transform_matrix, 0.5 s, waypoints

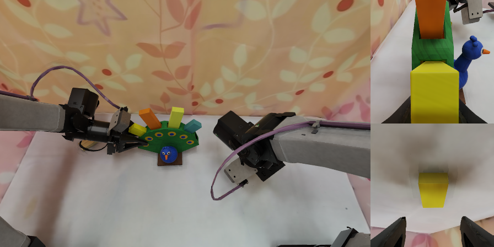R 245 -219 56, 26 -42 -87, 85 53 0, 49. L 300 119 84, -2 -95 -33, -99 -2 10, 27. Camera 53 3 574, 52 -1 -86, -1 -100 0
right matrix: -0.461 0.847 0.263 0.245 0.735 0.531 -0.422 -0.219 -0.498 -0.001 -0.867 0.056; gripper: 0.049
left matrix: 0.104 -0.994 -0.020 0.300 -0.327 -0.015 -0.945 0.119 0.939 0.105 -0.326 0.084; gripper: 0.027

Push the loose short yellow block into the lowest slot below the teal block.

right matrix: -0.456 0.852 0.257 0.244 0.740 0.523 -0.423 -0.219 -0.495 -0.003 -0.869 0.018; gripper: 0.050
left matrix: 0.106 -0.994 -0.019 0.300 -0.326 -0.016 -0.945 0.119 0.939 0.107 -0.326 0.084; gripper: 0.000
